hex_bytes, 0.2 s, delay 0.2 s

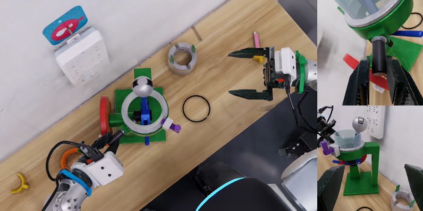R 154 803 237, -100 4 2, 2 1 100, 70. L -97 868 111, 49 44 75, 57 49 -66, 16. Camera 1050, 0 98 21, 100 0 0

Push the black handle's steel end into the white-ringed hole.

73A87889467E76787D0298157FA7ED81C81E80A9F2
